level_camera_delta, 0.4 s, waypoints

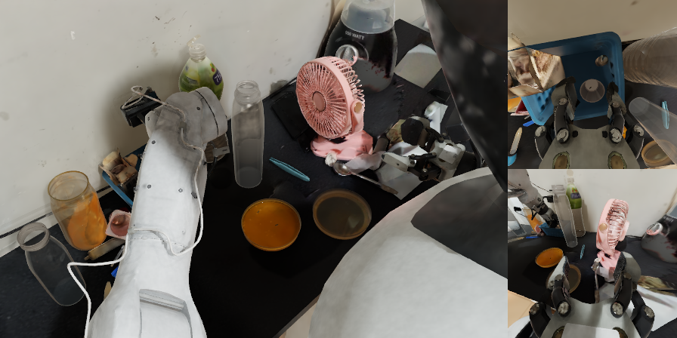R 253 572 573, -84 1 54, 54 0 84, 85. L -158 658 587, -25 86 44, 82 -5 57, 53. Camera 717, 0 75 66, 100 0 0

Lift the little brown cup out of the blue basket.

R500500500500500500501 L502504500500500499492
